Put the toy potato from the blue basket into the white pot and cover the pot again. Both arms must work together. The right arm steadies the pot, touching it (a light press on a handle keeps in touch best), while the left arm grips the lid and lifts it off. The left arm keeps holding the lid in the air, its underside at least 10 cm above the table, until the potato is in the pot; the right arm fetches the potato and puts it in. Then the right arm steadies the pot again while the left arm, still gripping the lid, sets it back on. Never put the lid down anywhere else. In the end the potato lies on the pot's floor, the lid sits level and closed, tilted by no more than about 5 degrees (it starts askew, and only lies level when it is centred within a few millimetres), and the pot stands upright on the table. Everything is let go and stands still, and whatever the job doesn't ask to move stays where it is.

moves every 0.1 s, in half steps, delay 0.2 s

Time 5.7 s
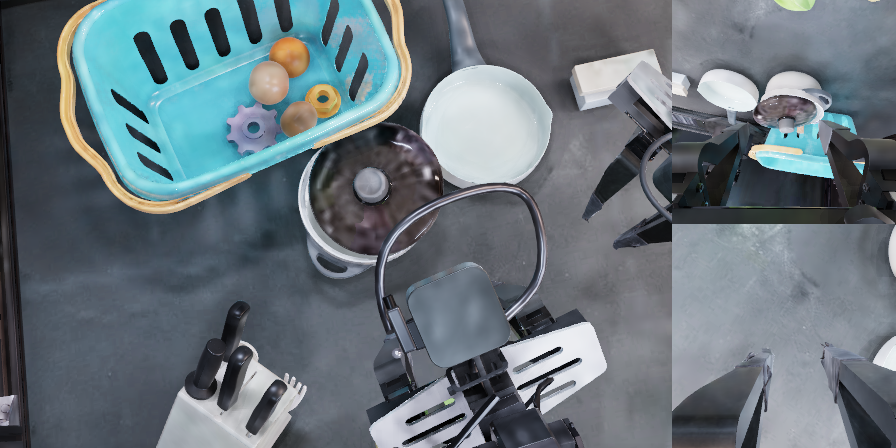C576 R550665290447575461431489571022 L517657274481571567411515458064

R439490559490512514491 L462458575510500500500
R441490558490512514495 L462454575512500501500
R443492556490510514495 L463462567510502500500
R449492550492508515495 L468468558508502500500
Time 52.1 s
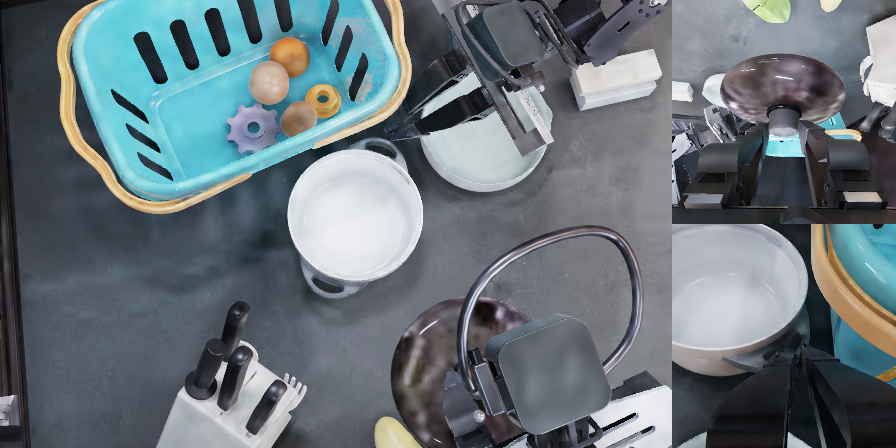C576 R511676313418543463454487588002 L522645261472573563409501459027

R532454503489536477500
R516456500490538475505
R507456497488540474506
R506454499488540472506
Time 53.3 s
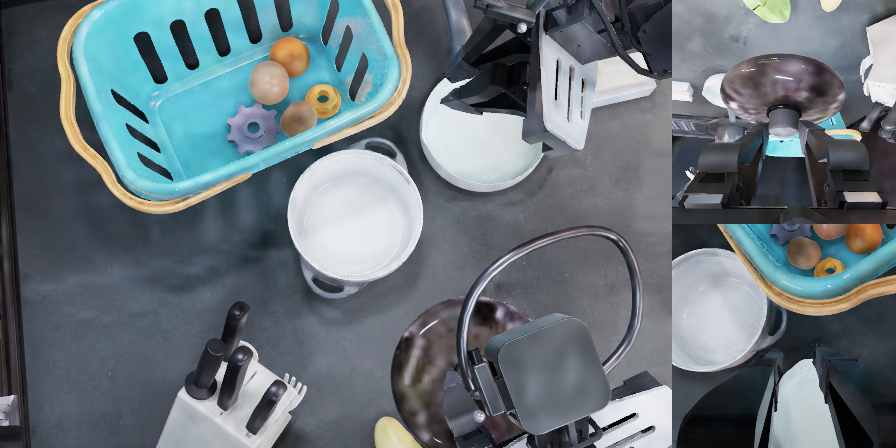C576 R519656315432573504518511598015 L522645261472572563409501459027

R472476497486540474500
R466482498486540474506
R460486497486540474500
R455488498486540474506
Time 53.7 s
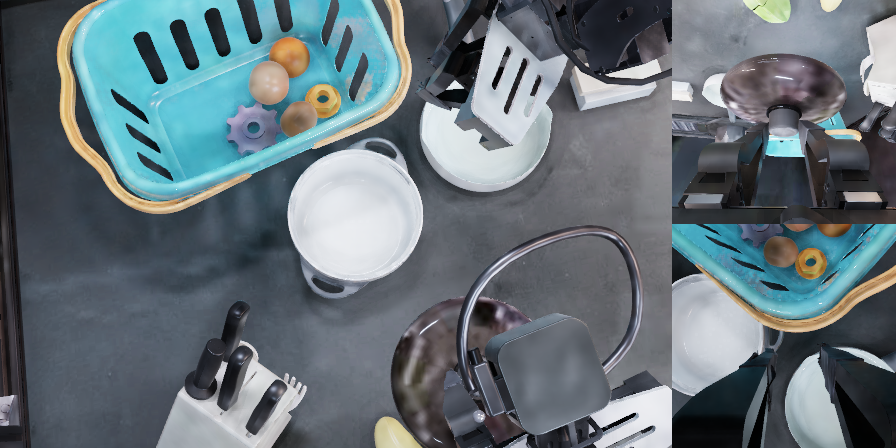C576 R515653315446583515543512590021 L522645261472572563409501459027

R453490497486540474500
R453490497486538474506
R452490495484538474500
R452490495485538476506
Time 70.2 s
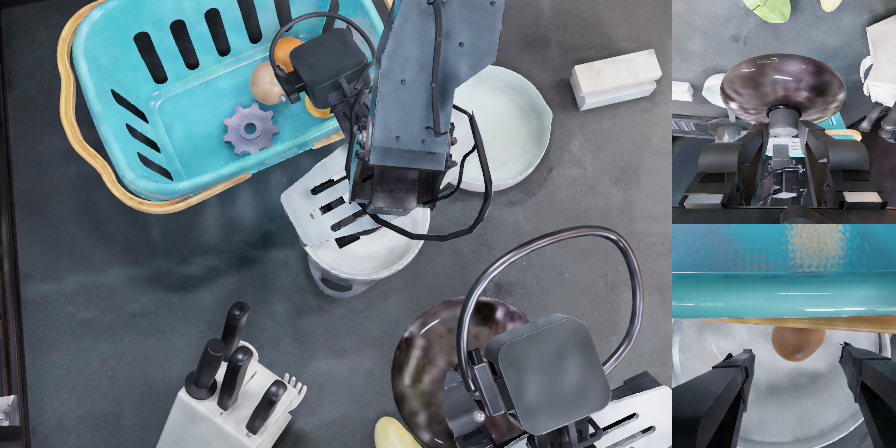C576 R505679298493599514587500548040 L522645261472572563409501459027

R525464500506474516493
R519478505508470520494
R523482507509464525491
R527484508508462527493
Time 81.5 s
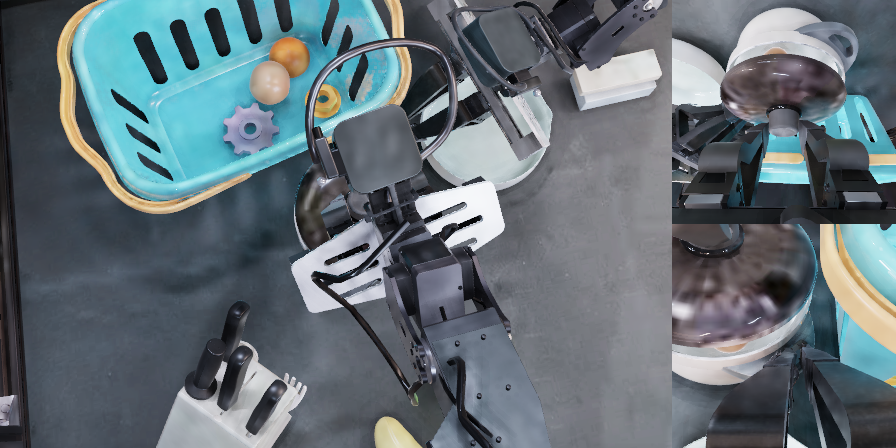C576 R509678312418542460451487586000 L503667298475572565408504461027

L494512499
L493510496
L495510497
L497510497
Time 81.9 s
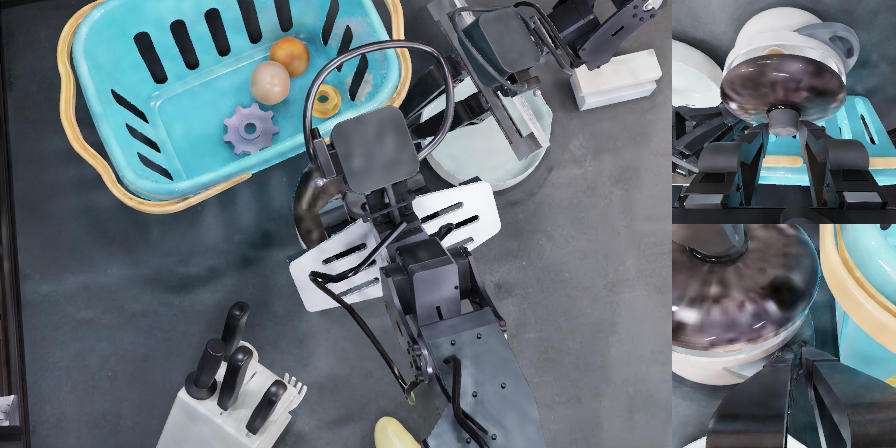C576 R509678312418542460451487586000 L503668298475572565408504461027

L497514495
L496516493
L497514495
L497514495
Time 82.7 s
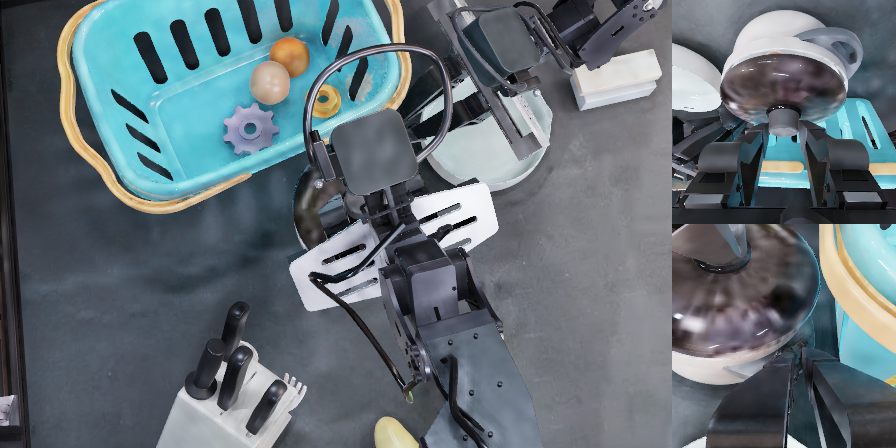C576 R509678312418542461451487586000 L503670298475571566408504461027

L497512493
L497512493
L497512493
L496510493
L496510493
L496512493
L497512493
L497510493
L497510493
L497508495
L497512493
L497510493
L497510493
L497510493
L497510493
L497512493
L497510493
L497512493
L497510493
L497510493
L497508493
L497510493
R498502500 L497508493
L497508493
L498508491
L498506491
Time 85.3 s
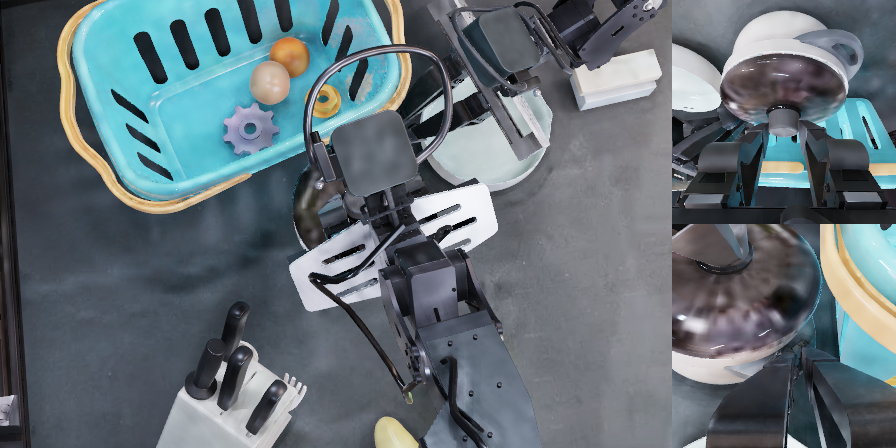C576 R509678311418542460451487586000 L503670298475571566408504461027

L498508489
L498504489
L498508489
L498508489
L498506489
L498506489
L498504489
L498506489
L498508489
L498506489
L498492489
L498480489
L496472491
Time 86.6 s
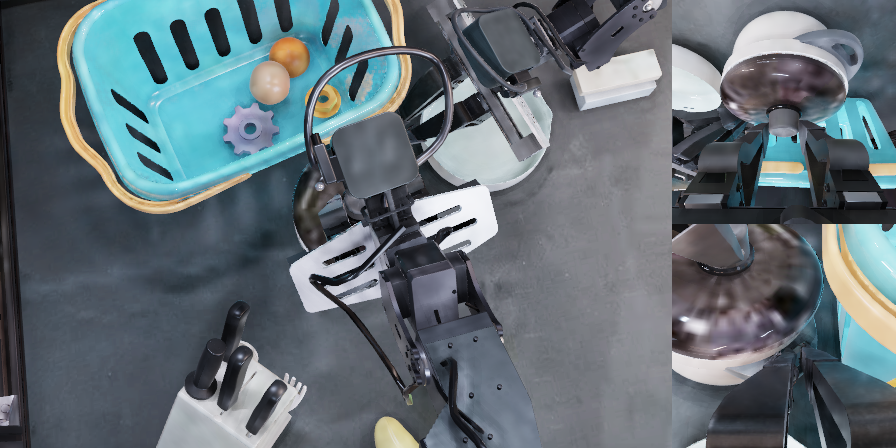C576 R509678311418542460451487586000 L503670298475571566408504461027

L495466497
L494460499
L494454501
L493452503505500503490
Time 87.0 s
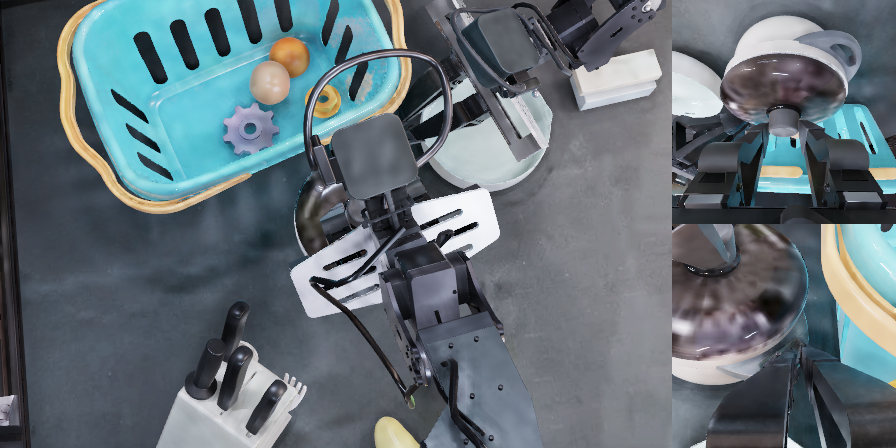C576 R509678311418542460451487586000 L503670297476574563408504461027

L495460505507500504490
L494466507507500504490
L495474505507500504490
L495474505507500504490
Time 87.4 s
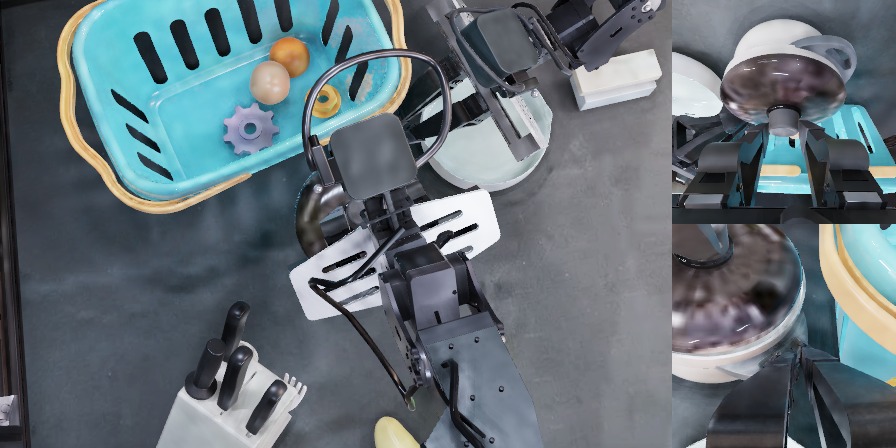C576 R509678312418542461452487587000 L503670296476574563408503461027

L497474503506500501490
L500474502
L498476501
L496478499
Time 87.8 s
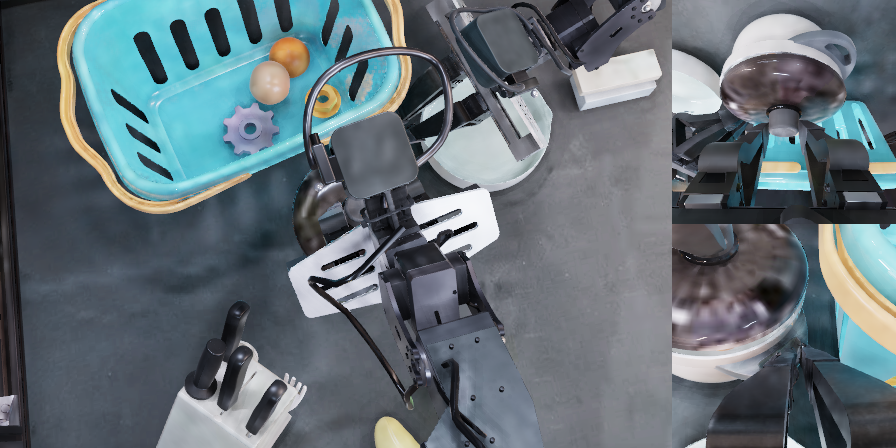C576 R509678312418542461452487587000 L503669297475573564408503461027

L498476501
L496476501
L498476501
L498476501
L498476501
L498476501
L498476501
L498476501
L498476501
L498476501
L498476501
L498482501
L498486500
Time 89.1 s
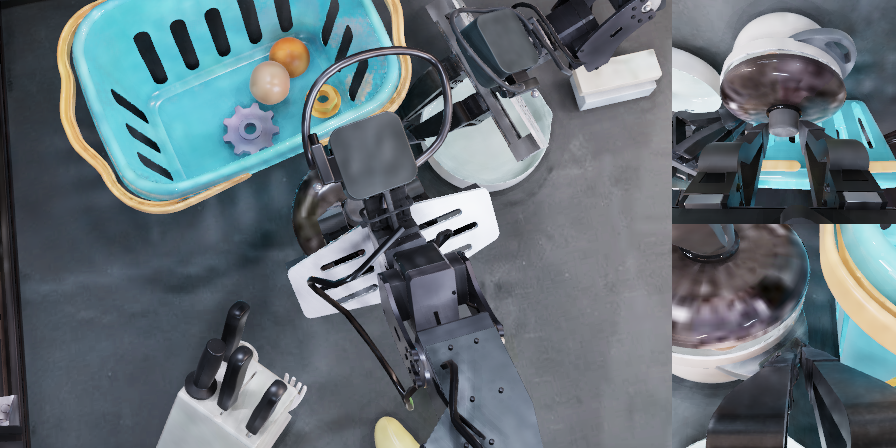C576 R509678311418542461452487586000 L503669296475573564408503461027

L498486500
L498486500
L498484501
L498486500
L500488500
L500490500
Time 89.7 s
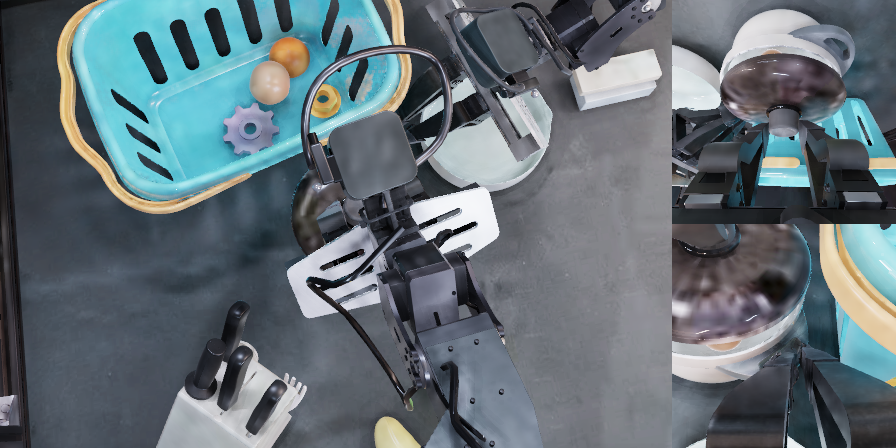C576 R509678311418542461452487586000 L502668296475573564408503461027

L500492500
L502492500
L500492502
L500496502
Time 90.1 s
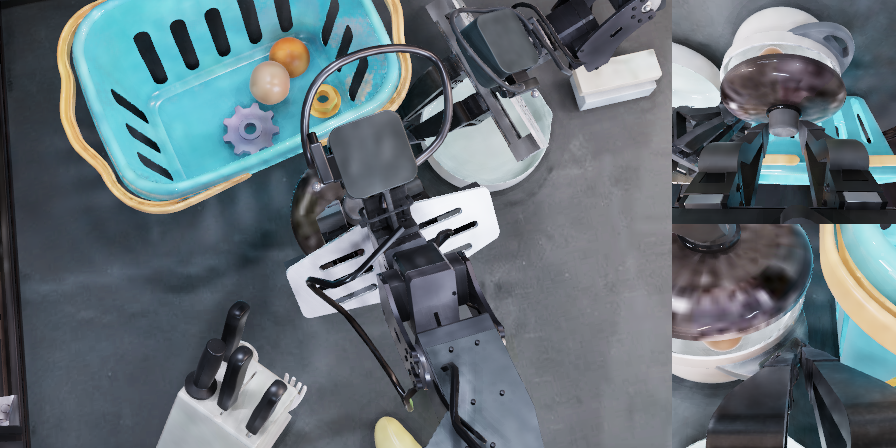C576 R509678311418542461452487586000 L502667297475572564408503461027

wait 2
R500496500 L502498499
R500494500 L502498499
R500492500 L505500497
R500492500 L507504497
R501492496 L509506498
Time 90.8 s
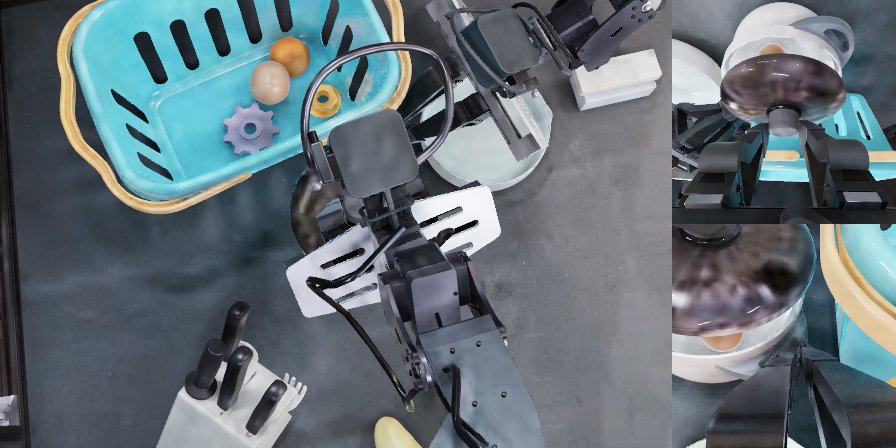C576 R509678311418542461451486586000 L502666296475572565408503461027

R499496494 L507508497
R500496492 L508510500
R500496490 L506510499
R500498492 L506510499
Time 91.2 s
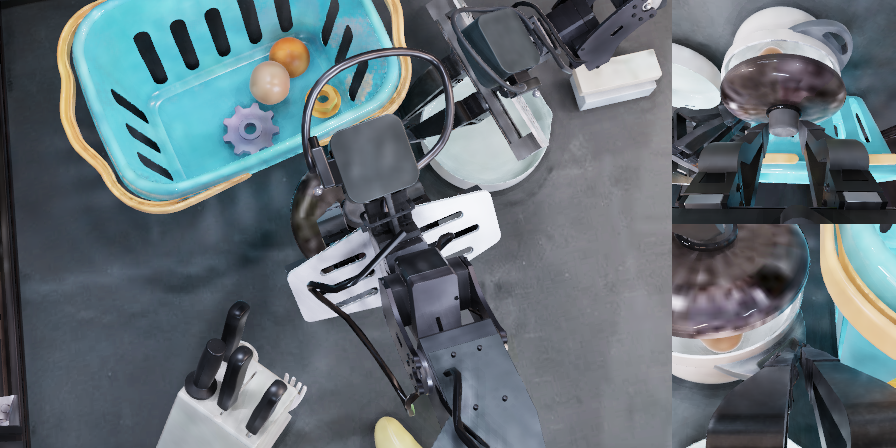C576 R509678311418542460451486586000 L502667296475572565408503461027

R502500492 L508512500
R499502494 L508510502
R501502494 L506510501
R501502494 L508508502
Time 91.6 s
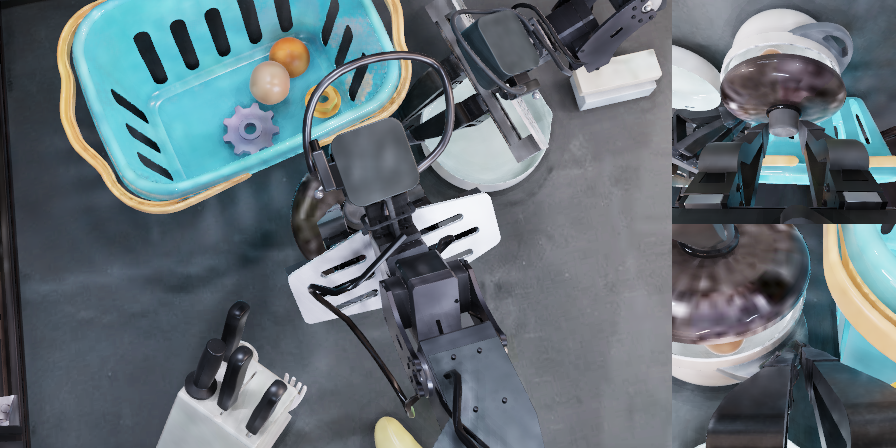C576 R509678311418542460451486586000 L502668296475572565408503461027

R501502494 L508508502
R501502494 L508508502
R501500494 L508508502
R501500494 L508510500
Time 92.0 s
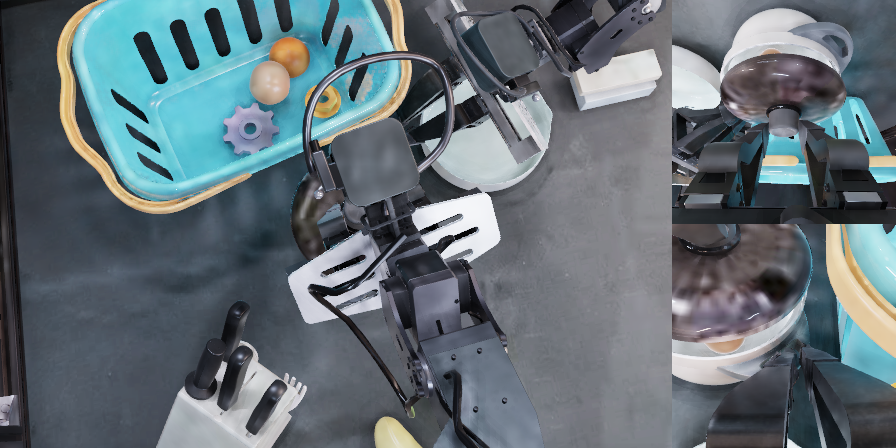C576 R509678311418542460451485586000 L502668296475572565408503461027

R501500496 L506508501
R501500494 L506508501
R501500494 L508508502
R501500494 L506508501
R501500494 L506508501
R501500494 L506508501
R501500496 L506508501
R501500496 L508508502
R501500496 L506508501
R501500496 L506508501
R501502496 L506508501
R501500494 L504506501
R501500494 L504508501
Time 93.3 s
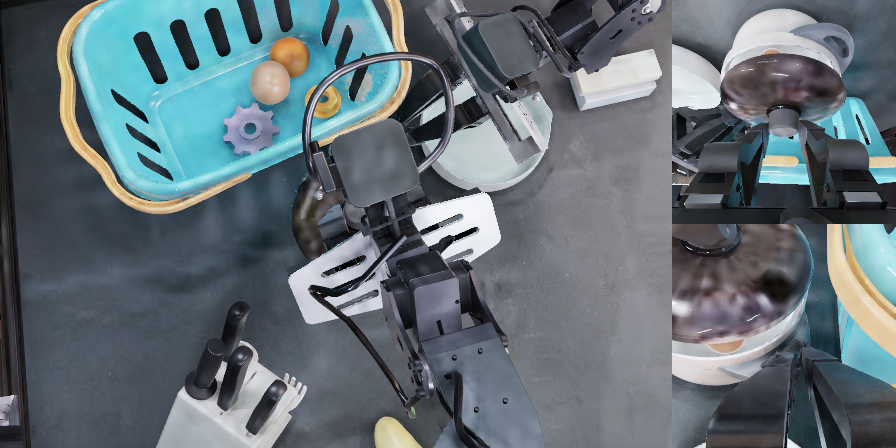C576 R509678311418542460451485586000 L503668296475572565408503461027

R501500494 L504506501
R501500496 L504506501
L502508499
R501502496 L502506499
L502506499
R501500494 L502506500
R501500494 L502508500
R501500494 L502504500
L502508500
R501500496 L502506500
L504504501
L502506500
L502504500
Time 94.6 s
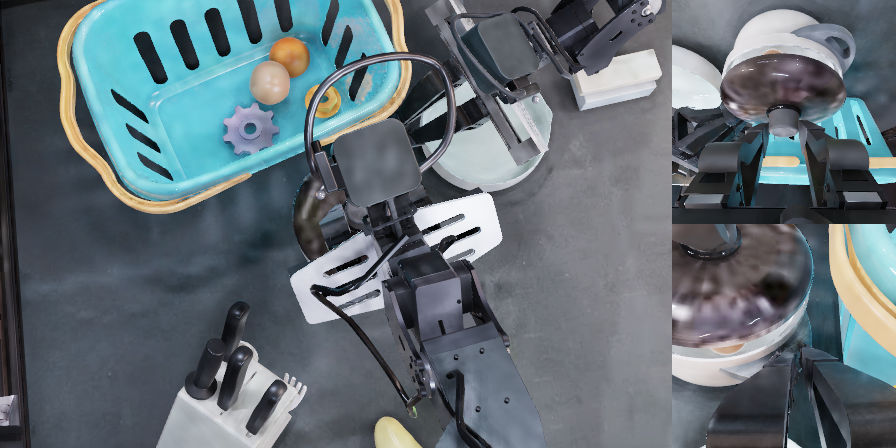C576 R509678310418542460451486586000 L503668296475571565408503461027

L502508500
L502512500
L502514500
L500514498
R500502500 L500518498
L500522498
L502520499
L500518498
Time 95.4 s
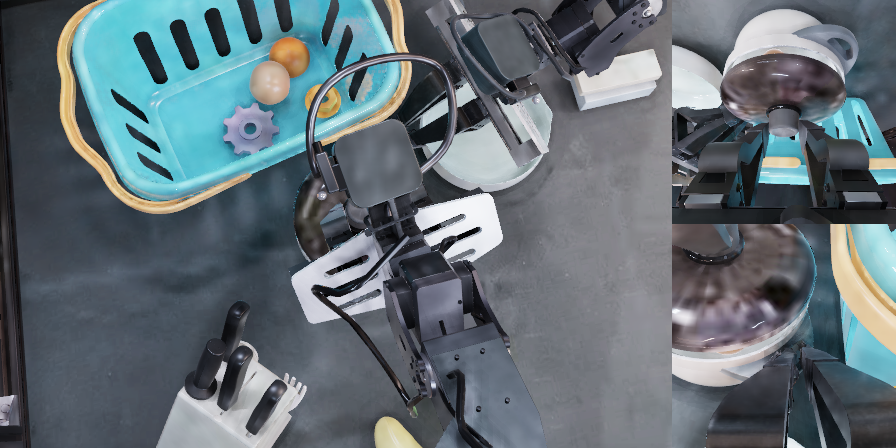C576 R509678310418542461451486586000 L503668296475571565408503461027

L500518498
L502514499
L500514498
L502512499
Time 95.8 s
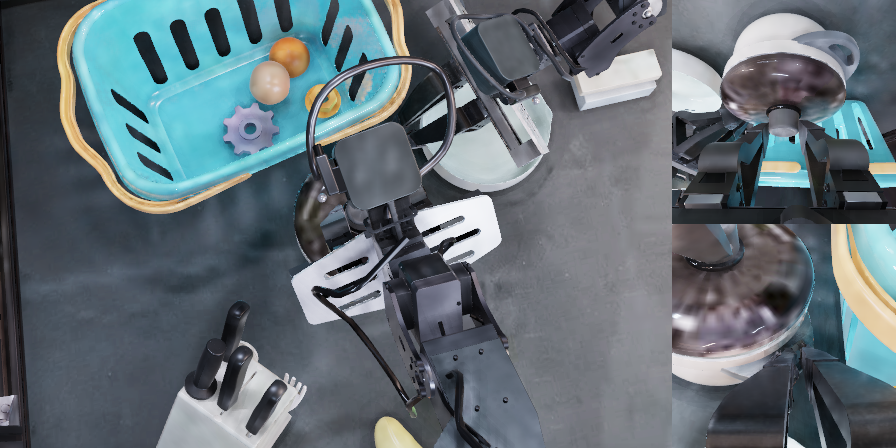C576 R509678310418542461451486586000 L503670296475571565408503461027

L500514498
L500512498
L500514498
L500512498
L500510498
L502514499
L500512498
L502514499
L500514498
L500514498
L500514498
L500514498
L500512498
L500514498
L500510498
L500506498
L502508499
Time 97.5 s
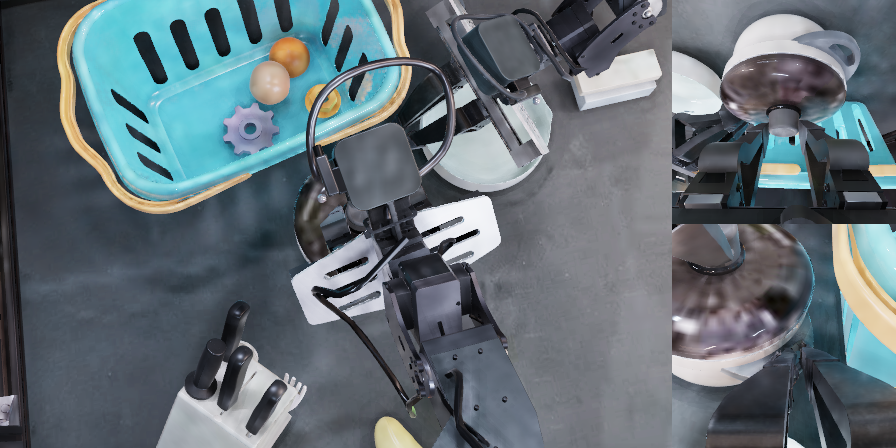C576 R509678310418542460451486586000 L503670296475571565408503461027

L500506498
L500506498
L500508498
L500506498
L502506500
R499500504 L503506505
R501500504 L503508505
R500500508 L504506509
R502500511 L506508510
R502500511 L505504512
R504500509 L505504512
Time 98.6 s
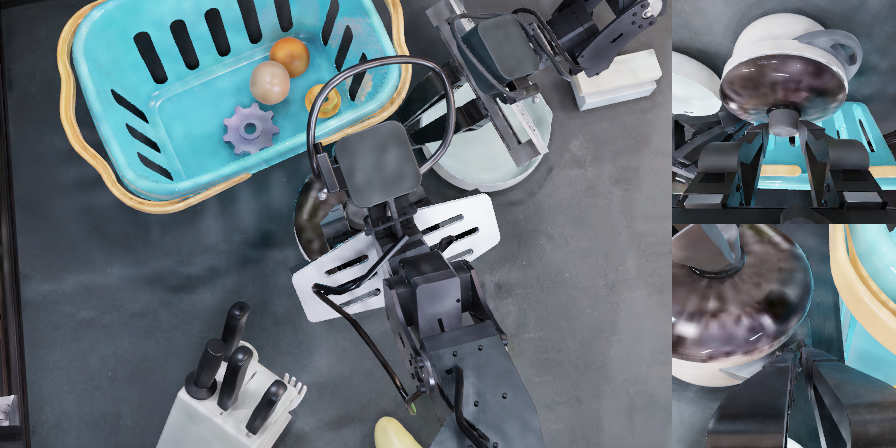C576 R509678310418542461452487587000 L503670297474571565408503461027

R504500509 L506506510
R504500509 L506506510
R504500509 L508504508
R504500507 L507506506
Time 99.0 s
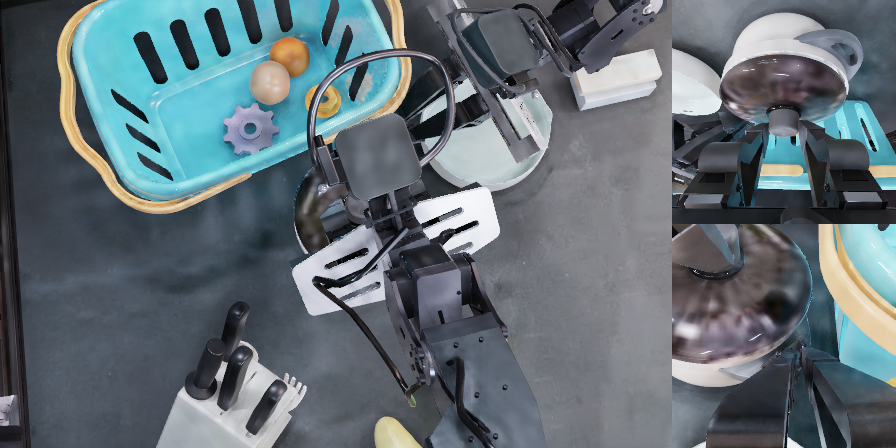C576 R509678312418542461453487587000 L503671298474571565408503461027

R503500505 L505506503
R503500503 L506504501
R503498503 L506504499
R503500503 L506504501
R503500503 L506504501
R503500503 L506504501
R503498503 L506504501
L506504501
R503500503 L506504501
R503498503 L504504501
L506502501
R503500503 L504504501
L504502501
R503500503 L506502501
R503498503 L504504501
R503500503 L506504501
L504504501
L504504501
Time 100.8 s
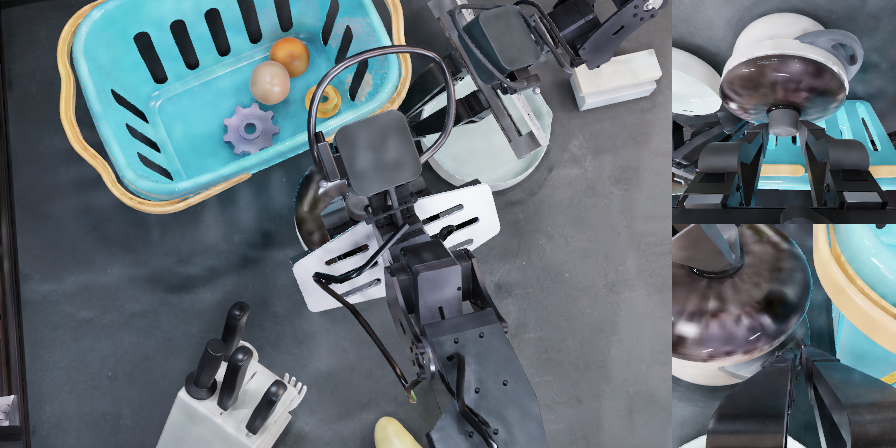C576 R509678312418542461452487587000 L503671298474571565408503461027

L506504501
L504504501
L504504501
L504504501
L504504501
L504504501
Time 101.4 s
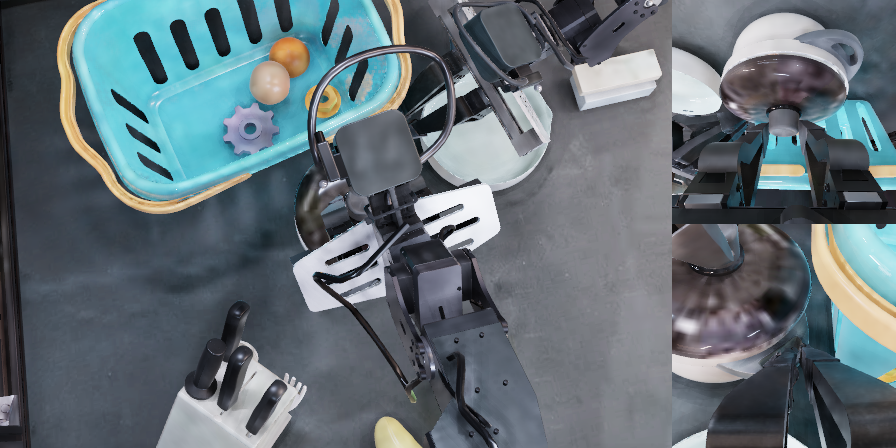C576 R510678313418542461452487586000 L503671298474572565408503461027

L504498501
L502494500
L502492500500500500524
L502488500500500500524
L500486500500500500520
L494484499
L493450496504500501506
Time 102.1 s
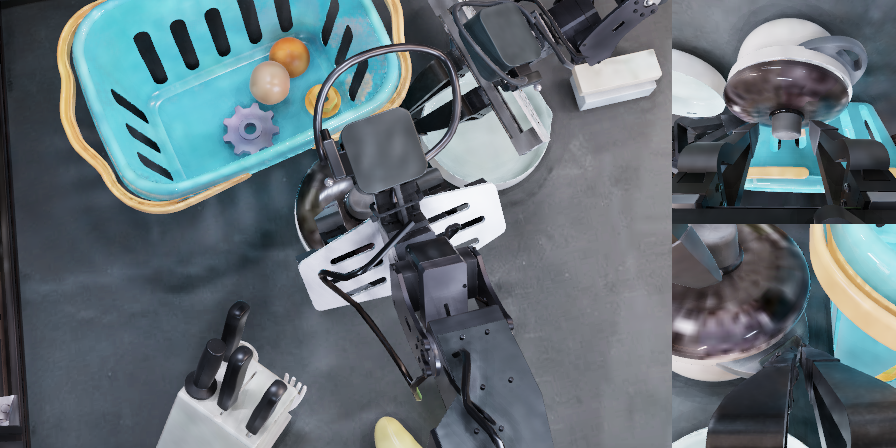C576 R510678313418542461452486586000 L505671298475573564408503461048

L496420493504500501505
L491418494505498503500
R510490500 L503412478509500504505
R522480503 L516418459509500504505
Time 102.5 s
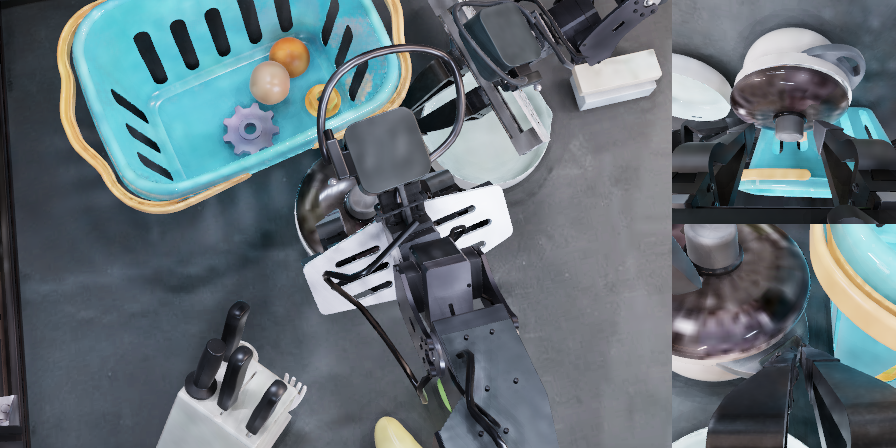C576 R510678313418542461452486586000 L506669297476575562408503461054

R528474505 L528422443507500504500
R536460502499498498500 L531434438505500503500
R539454501499500496500 L529448439
R537456499501500494500 L523456446505500503500
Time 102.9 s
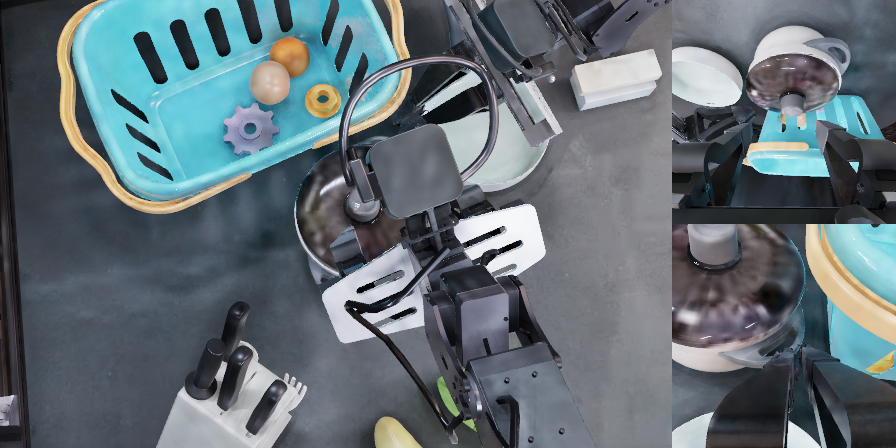C576 R512676314418542461451486586000 L510660290476574563408503461059

R531462499 L517464455
R525468498 L510468465
R519470498501500496500 L506470473505498503506
R513472497501500494500 L506474477503498503506
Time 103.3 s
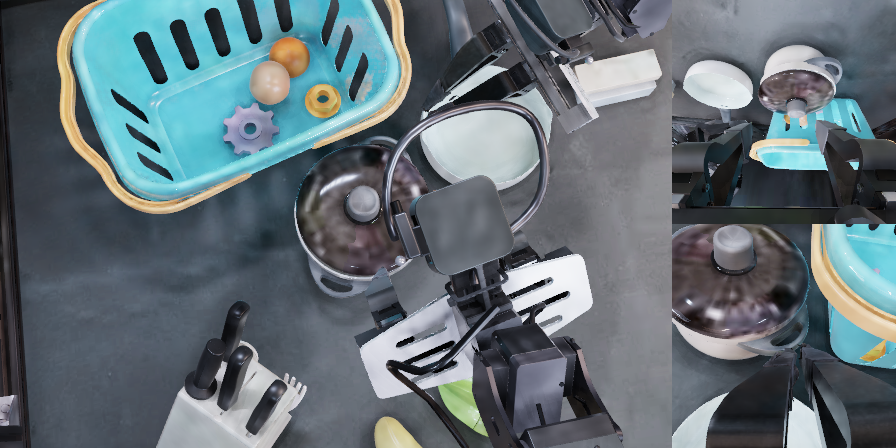C576 R518669315419545461451486586000 L515656281476573563408503461059

R509474496499500494500 L503474478
R507476496 L502476482
R508478494501500496500 L502478482
R508478494 L502480482
